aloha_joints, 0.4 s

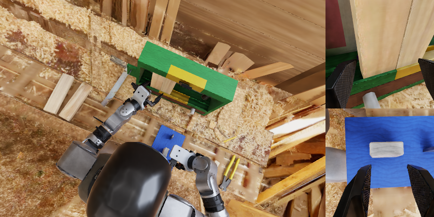R joints -3 -63 18 -41 4 36 64, 145 -120 81, -3 52 -86, 100 1 -2, 40. L joints -9 10 -11 -5 -12 13 -3, 352 73 100, 93 -30 -19, -29 -95 8, 70. Camera 71 32 857, 28 -3 -96, 46 -87 16
[-0.153, 0.168, -0.185, -0.081, -0.202, 0.222, -0.050, 0.85, -0.052, -1.092, 0.307, -0.711, 0.076, 0.637, 1.111, 0.48]

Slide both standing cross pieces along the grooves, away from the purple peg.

[-0.270, 0.220, -0.235, 0.085, -0.283, 0.147, -0.330, 0.85, 0.005, -1.038, 0.209, -0.611, 0.122, 0.600, 1.054, 0.44]
